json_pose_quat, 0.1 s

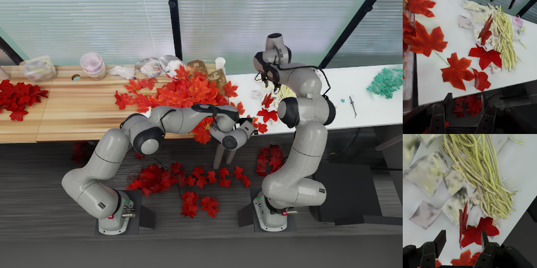R 668 -488 153, -24 -21 -95, -68 -66 32, 60. L 396 -333 116, 51 -48 -71, -19 -87 46, 51. Camera -175 -14 1323, 41 -3 -91, -2 -100 2
{"right": {"position": [0.668, -0.488, 0.153], "rotation": [0.146, 0.909, -0.384, -0.069], "gripper": 0.060}, "left": {"position": [0.396, -0.333, 0.116], "rotation": [0.254, 0.924, -0.024, 0.285], "gripper": 0.051}}

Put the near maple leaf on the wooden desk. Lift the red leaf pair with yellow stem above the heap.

{"right": {"position": [0.677, -0.488, 0.153], "rotation": [0.157, 0.901, -0.397, -0.072]}, "left": {"position": [0.407, -0.360, 0.102], "rotation": [0.276, 0.916, -0.028, 0.291], "gripper": 0.052}}
